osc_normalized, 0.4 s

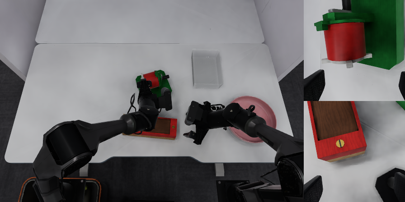R 248 -149 89, 15 48 -86, 95 -32 -1, 86. L 369 22 112, 72 6 -69, -68 -12 -72, 88. Camera -4 -4 876, 41 0 -91, 0 -100 0

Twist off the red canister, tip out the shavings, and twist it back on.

[0.000, 0.000, -0.002, 0.000, 0.000, 0.000, -0.73, 0.090, -0.073, -0.034, 0.000, -0.178, 0.043, -0.79]
